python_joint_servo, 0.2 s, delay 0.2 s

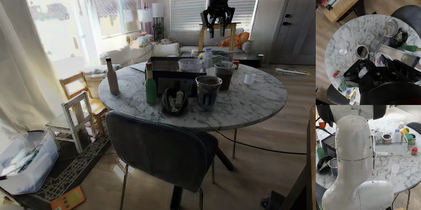R joints -5 7 -8 -111 1 113 20, 543 -129 261, -12 2 -99, 58 81 -5, 46. Camera 271 570 332, 58 -65 -49, -76 -64 -4
arm.servo_j([-0.094, 0.130, -0.146, -1.935, 0.021, 1.964, 0.355])
arm.gripper.move(0.046)

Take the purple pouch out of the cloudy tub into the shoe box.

arm.servo_j([-0.066, 0.270, -0.135, -1.807, 0.056, 2.034, 0.539])
